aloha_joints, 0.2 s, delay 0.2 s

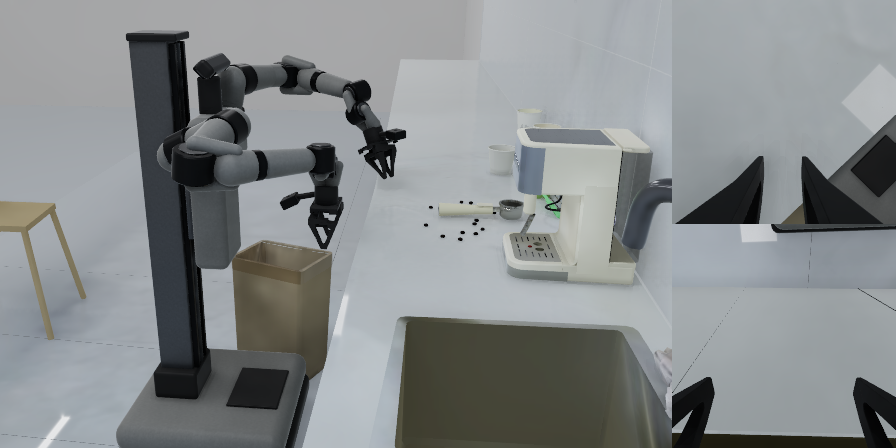R joints -27 85 -20 -142 -14 -47 -86, 308 -190 -15, 0 -1 -100, 3 100 -1, 89. L joints -75 63 -62 -116 78 58 -5, 443 137 57, 35 -31 -88, -72 -69 -5, 23. Camera 484 -1691 573, -9 93 -34, 99 10 0
[-1.315, 1.096, -1.083, -2.017, 1.370, 1.006, -0.094, 0.26, -0.472, 1.485, -0.342, -2.470, -0.239, -0.824, -1.500, 0.99]

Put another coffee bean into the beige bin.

[-1.088, 0.667, -0.897, -1.722, 1.211, 0.907, -0.006, 0.27, -0.472, 1.485, -0.342, -2.470, -0.239, -0.824, -1.500, 0.99]
